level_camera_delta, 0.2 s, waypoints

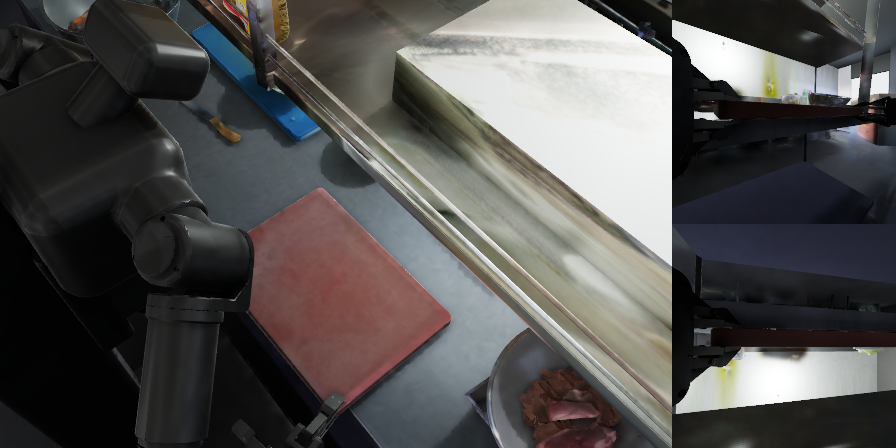R 0 1156 388, 59 1 81, 1 -100 1, 24. L -258 1156 711, 100 1 -2, -1 100 -1, 24. Camera 1171, 0 82 57, 100 0 0

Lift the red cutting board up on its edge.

R490483513498487505495 L492483512496509502476
